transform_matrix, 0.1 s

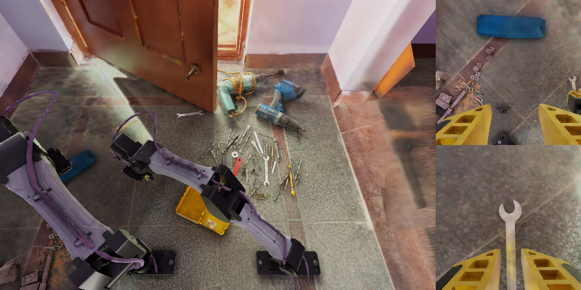R 300 289 72, 25 39 -88, 84 -54 0, 18. L 180 430 296, 31 34 -89, 74 -67 0, 46. Camera -93 8 873, 53 -1 -85, 0 -100 2
right matrix: 0.474 0.843 0.255 0.300 0.745 -0.538 0.394 0.289 0.469 0.003 -0.883 0.072; gripper: 0.018
left matrix: 0.595 0.743 0.307 0.180 0.659 -0.669 0.343 0.430 0.460 -0.002 -0.888 0.296; gripper: 0.046

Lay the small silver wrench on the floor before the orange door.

right matrix: 0.437 0.865 0.245 0.309 0.759 -0.501 0.416 0.309 0.483 0.004 -0.876 0.043; gripper: 0.000
left matrix: 0.595 0.743 0.307 0.180 0.659 -0.669 0.343 0.430 0.460 -0.002 -0.888 0.297
